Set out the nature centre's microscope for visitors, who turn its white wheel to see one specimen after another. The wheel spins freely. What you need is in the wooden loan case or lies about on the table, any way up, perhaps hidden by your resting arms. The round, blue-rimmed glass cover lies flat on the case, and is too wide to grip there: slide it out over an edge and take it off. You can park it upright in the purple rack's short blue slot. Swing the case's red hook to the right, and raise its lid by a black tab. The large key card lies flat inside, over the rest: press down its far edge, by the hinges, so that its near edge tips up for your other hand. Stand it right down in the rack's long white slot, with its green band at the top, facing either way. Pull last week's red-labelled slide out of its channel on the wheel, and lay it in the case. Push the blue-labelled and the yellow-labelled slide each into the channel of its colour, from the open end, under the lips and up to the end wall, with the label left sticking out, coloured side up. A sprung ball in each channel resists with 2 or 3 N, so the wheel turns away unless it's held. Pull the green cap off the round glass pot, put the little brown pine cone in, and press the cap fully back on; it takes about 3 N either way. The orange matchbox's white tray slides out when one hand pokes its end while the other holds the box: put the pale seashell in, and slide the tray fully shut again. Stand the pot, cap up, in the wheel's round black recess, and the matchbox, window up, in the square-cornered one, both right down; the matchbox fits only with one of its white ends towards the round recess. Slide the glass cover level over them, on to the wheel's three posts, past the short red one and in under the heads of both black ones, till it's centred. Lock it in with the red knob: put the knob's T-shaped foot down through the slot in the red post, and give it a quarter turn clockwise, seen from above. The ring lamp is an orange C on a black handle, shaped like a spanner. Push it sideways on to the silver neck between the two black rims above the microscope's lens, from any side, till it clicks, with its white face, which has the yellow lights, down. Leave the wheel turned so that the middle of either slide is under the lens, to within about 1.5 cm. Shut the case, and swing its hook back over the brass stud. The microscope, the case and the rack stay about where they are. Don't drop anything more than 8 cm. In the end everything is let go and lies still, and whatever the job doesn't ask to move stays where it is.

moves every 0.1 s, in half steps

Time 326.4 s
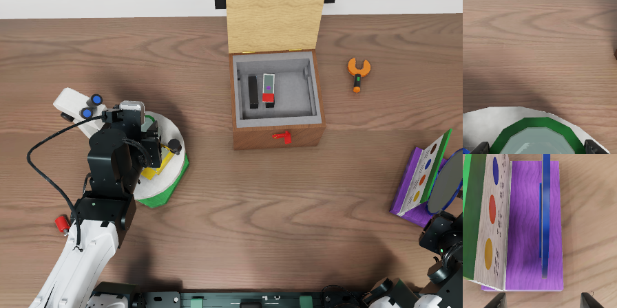C570 R600689287532571562589499455034 L452684335507549587600498494044

L485520494494492503500
L491508497
L496502501
hold
hold
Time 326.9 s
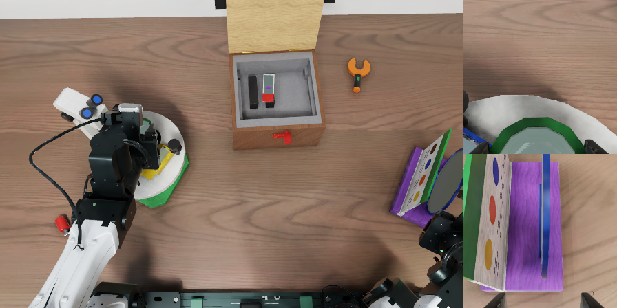C570 R600688287532571563589499455034 L451686335504551586600499497044

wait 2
L504500499
L506502499500502498500
L506506499
L508508499500504498500
L508510497
L506508497
L506504499
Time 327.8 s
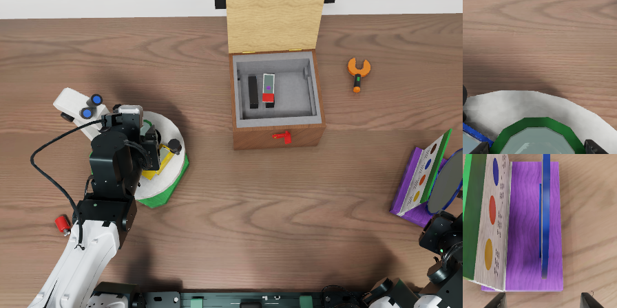C570 R600688287532571563589499455034 L451687334503551586600498497044

L506502499
L504502499
L506502499
L506502499
L504500499
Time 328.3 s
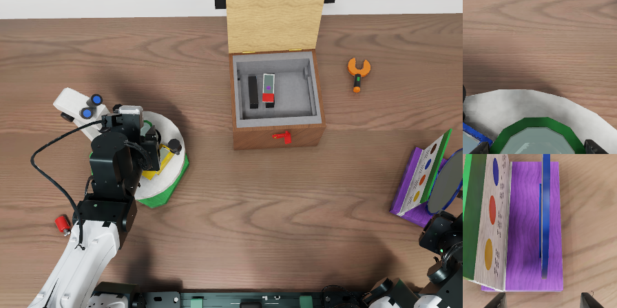C570 R600688287532571563589499455034 L451687334504551586600498497044

L504500501
hold
hold
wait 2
L500500500
L500502500
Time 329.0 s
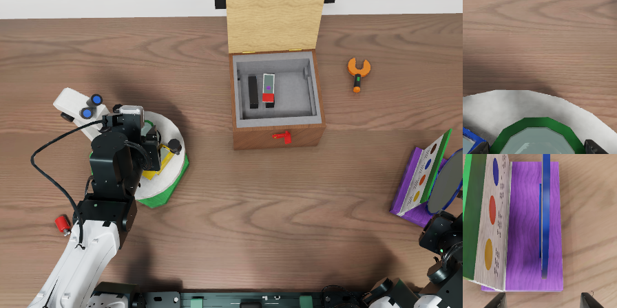C570 R600688287532571563589499455034 L451687334505551586600498496044

L500508500
L500514500
L500516500
L500516500
L500510500
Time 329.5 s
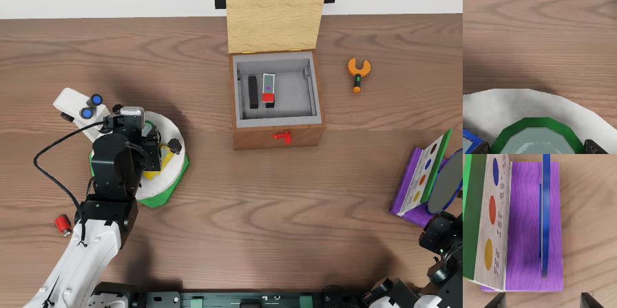C570 R600688287532571563589499455034 L451689335505550586600497496044

L502510498
L502504500
L502502500
hold
hold
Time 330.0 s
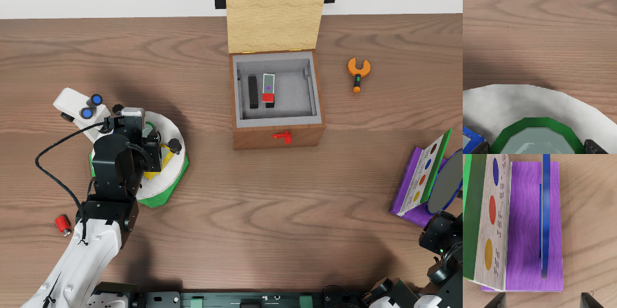C570 R600688287532571563589499455034 L451690335505551586600498496044

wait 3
L502502500502500502500
L504504499
L504508497503500504500
L506510497
L505514495
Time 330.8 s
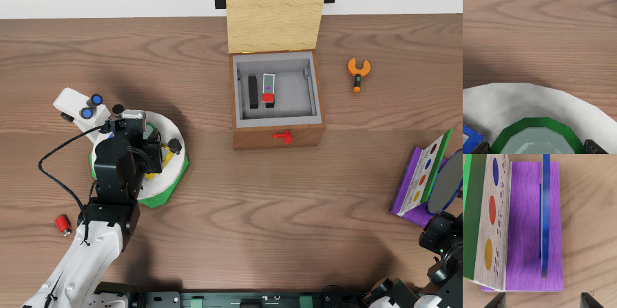C570 R600688287532571563589499455034 L451691335505549587600498496044

L505518493
L505520491494502503500
L504526489492502503500
L504530487490502504500
L504536485489502504500
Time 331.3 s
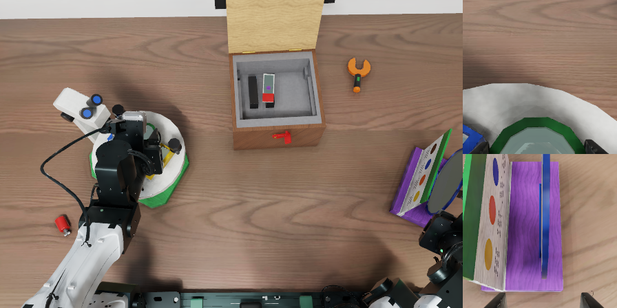C570 R600688287532571563589499455034 L451691335504547588600499496044

L503538483486502502500
L503540483486502502500
L501542482486500502500
L497542482486500502500
L497544482486500502500
L499542482486500500500
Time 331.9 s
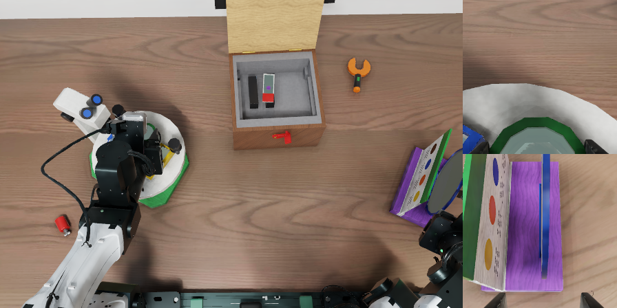C570 R600688287532571563589499455034 L451691334504547588600499495044

L499542482484500501500
L499542482484500501500
L499542482484500501500
L497538484486500500500
L497534484488500502500
L499532484488500502500
L499532484488500500500
L499532484488500500500
L499532484488500500500
L499534484488500500500
L499534484488500500500
L499534484488500500500
L499532484488500500500
L499532484488500500500
L499514496494500501500
L501496506498500500500
L502486512502500500500
L503476518504500499500
L503466518508500499500
L503454518512500498500
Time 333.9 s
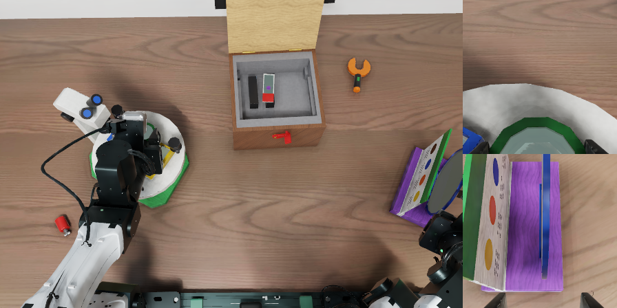C570 R600688287532571563589499455034 L451691335504547588600500496044

L503456518510502498500
L503458518510502498500
L505458517512502498516
L505456517512502498516
L505452517514502498511
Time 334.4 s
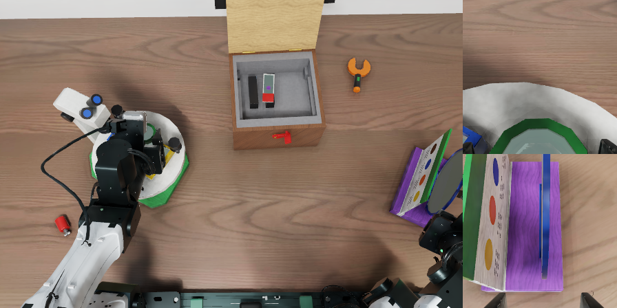C570 R600688287532571563589499455034 L451691335504548588600500496059

L505448517516502497500
L504444511516502497505
L503442506518502497500
L503438481514502498513
L501444459510500498512
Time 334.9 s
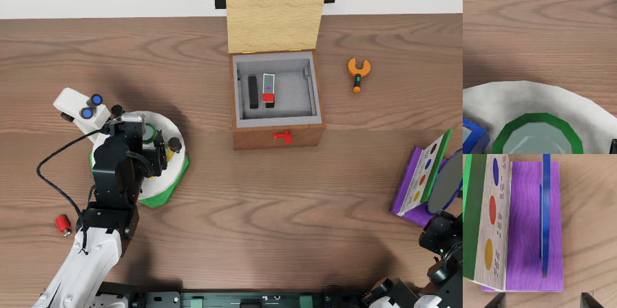C570 R600688287532571563589499455034 L451689332504548588600500496072

L500438451510500498514
L498440454512500498509
L500456465510500498508
L500464478508500499500
L500478490
